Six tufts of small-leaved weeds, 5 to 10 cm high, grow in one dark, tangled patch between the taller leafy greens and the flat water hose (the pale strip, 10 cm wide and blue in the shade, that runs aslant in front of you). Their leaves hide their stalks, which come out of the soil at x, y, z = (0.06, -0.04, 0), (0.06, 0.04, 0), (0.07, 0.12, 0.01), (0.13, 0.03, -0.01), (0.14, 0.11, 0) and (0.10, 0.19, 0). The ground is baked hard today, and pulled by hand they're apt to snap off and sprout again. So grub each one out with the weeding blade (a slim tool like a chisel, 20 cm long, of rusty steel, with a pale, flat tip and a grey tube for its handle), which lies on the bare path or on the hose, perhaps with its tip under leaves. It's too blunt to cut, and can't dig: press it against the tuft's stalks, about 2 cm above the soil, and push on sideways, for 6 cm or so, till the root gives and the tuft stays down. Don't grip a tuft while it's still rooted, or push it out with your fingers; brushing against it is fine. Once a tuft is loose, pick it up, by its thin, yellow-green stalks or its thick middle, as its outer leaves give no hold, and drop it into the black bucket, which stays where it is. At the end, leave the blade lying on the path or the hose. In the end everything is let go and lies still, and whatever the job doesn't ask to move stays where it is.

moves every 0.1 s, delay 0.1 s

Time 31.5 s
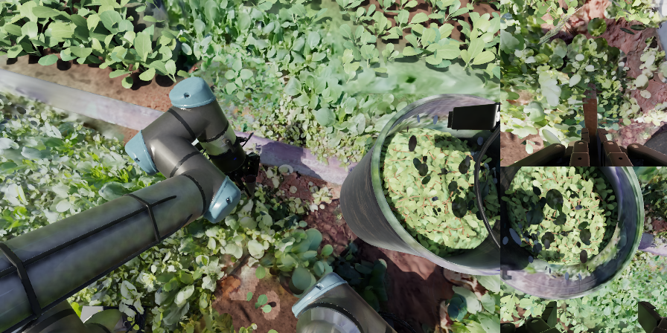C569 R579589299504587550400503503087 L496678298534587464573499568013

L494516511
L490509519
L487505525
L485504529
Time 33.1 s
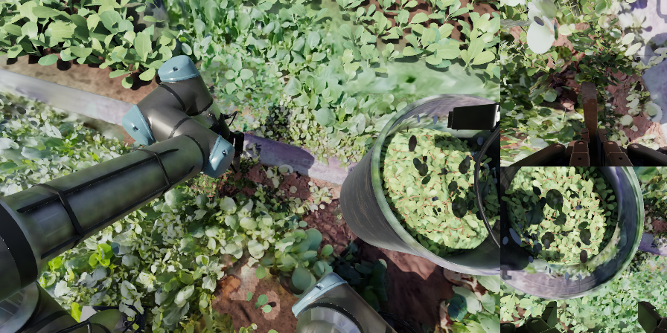C569 R579589299504587550400503503087 L486682318534587464573500568013

L521428488
L541443475
L558458464
L568475458
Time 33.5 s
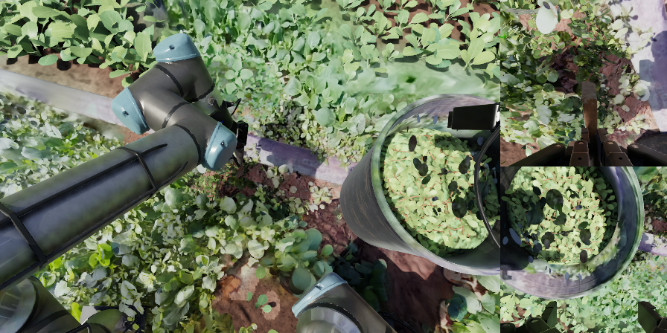C569 R579589299504587550400503503087 L491667315534587464573500568013

L572487455
L567493459
L559497463
L545499471
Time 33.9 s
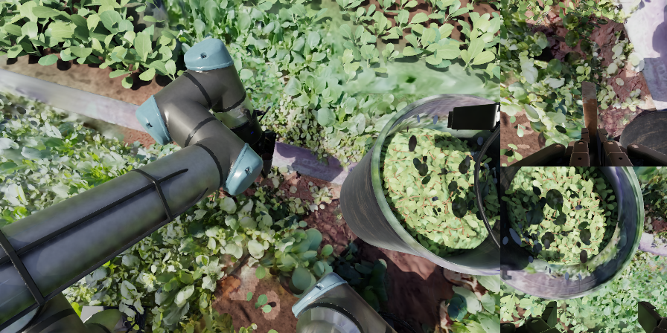C569 R579589299504587550400503503087 L508662305534587464573500568013

L534500479
L521501486
L513502492
L507501496
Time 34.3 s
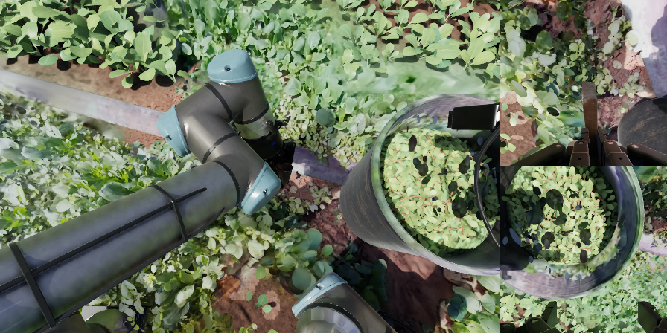C569 R579589299504587550400503503087 L517662299534587464573499568013

L503501499
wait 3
L501508500
L500515500
L501533501
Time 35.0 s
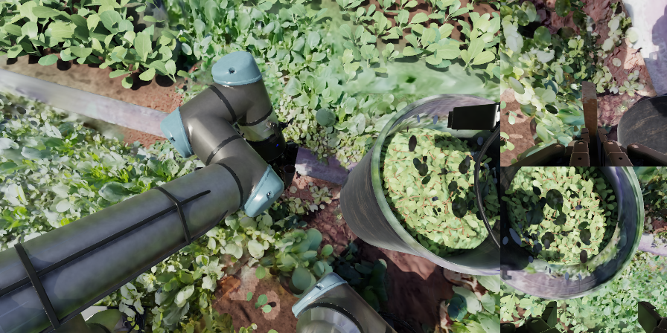C569 R579589299504587550400503503087 L518662299534587464573500568013

L500550501499500500490
L500557502
L500560502
L500550501
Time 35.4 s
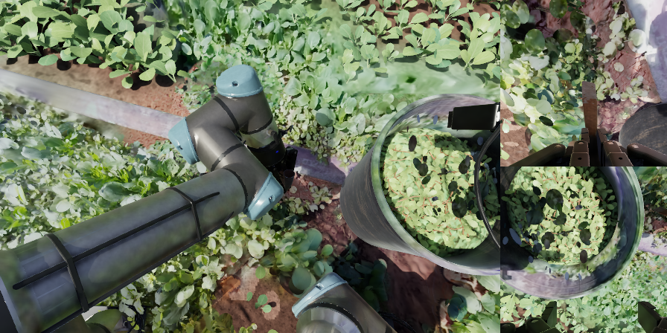C569 R579589299504587550400503503087 L519672299534587464573500568013

L499539501
L494526505
L490515509
L484508515
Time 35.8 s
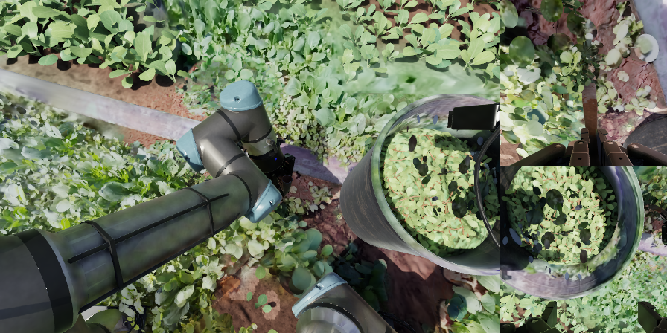C569 R579589299504587550400503503087 L518682300534587464573500568013

L480504519
L477503522
L476503523
L475506524
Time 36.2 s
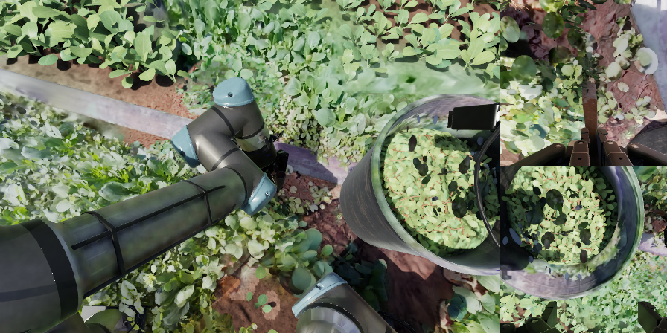C569 R579589299504587550400503503087 L514684304534587464573500568013

L475507524
L474508525
L473507525
L476504522
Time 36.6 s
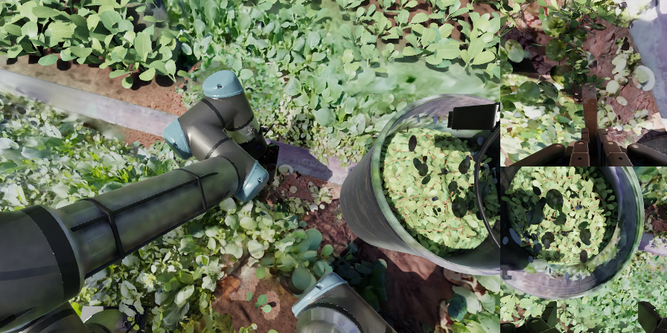C569 R579589299504587550400503503087 L509685310534587464573500568013

L478503520
L484494514
L489486510
L493465505
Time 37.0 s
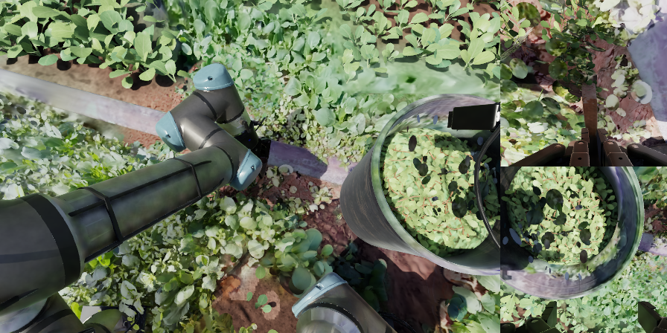C569 R579589299504587550400503503087 L504686314534587464573500568013

L496446503
L498437502
L498434501
L499444501
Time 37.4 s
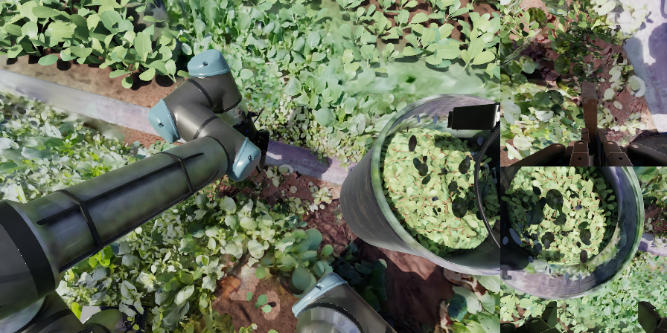C569 R579589299504587550400503503087 L503676315534587463573501568013

L499455500
L499470500
L499482500
L499490500
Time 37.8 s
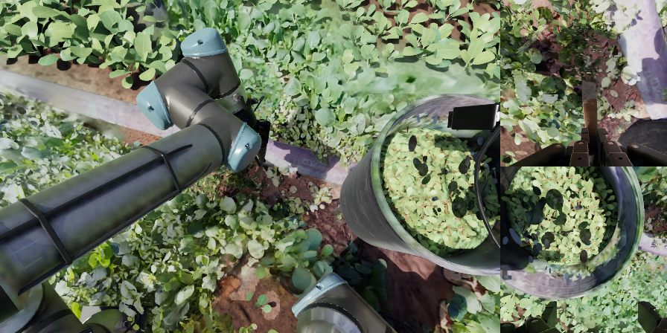C569 R579589299504587550400503503087 L503665315534587463573500568013

L499494500
L499496500
L499497500
L499498500
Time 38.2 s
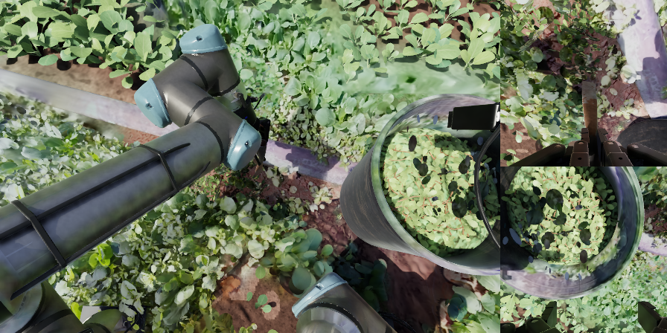C569 R579589299504587550400503503087 L503663315534587463573500568013

hold
hold
hold
hold
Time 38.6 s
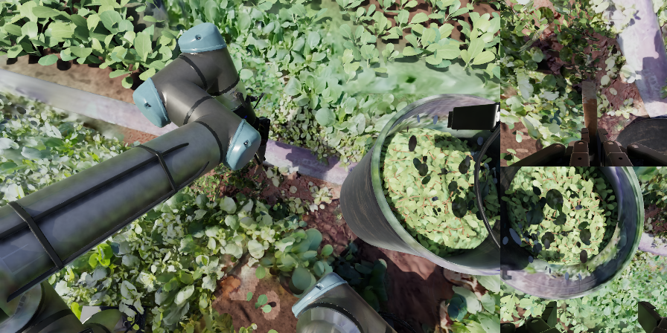C569 R579589299504587550400503503087 L503662315534587464573500568013

hold
R500500500500500500460 L498502503502503499490
R500499500500500500460 L496503505504507497490
R500500500500500500460 L492507512511516492490
L488510518518524488490
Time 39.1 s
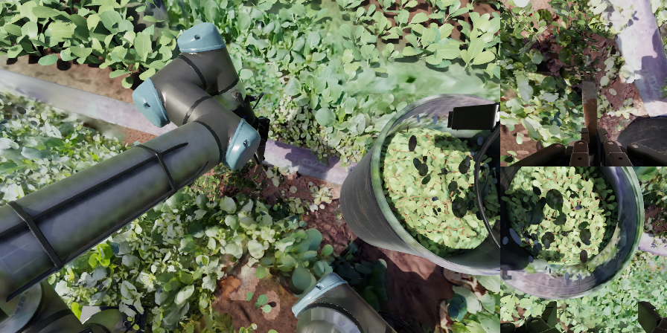C569 R579589299504587550400503503081 L502663316534587464575498566013

R492504502497498500469 L484513524524532484490
R484508503495496499485 L481514528528537482490
R464517507488491498500 L479515530530540480490
R447525511483486498500 L478515531532542480490
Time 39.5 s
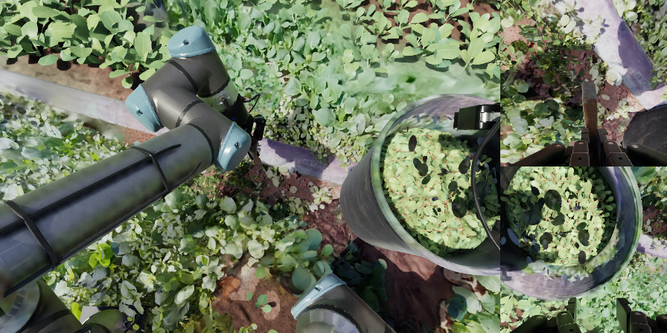C569 R578590300504588548400503502046 L499665321537588471587478545013

R432532514478482497500 L478515532532543479490
R422537515475479497500 L478516532533543479490
R417541516473478496500 L478517532532543479490
R414544517473478495500 L478517532532543479490
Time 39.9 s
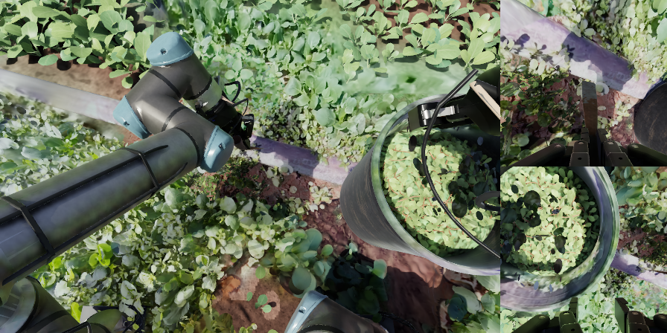C569 R563597303500594533401504488044 L493669329544588481590456504013

R416549517473479495500 L478517532533543479490
R417554518474480495500 L478517531533543479490
R422561519476483494500 L478517531533544479490
R425567519478484494500 L478517531533544479490
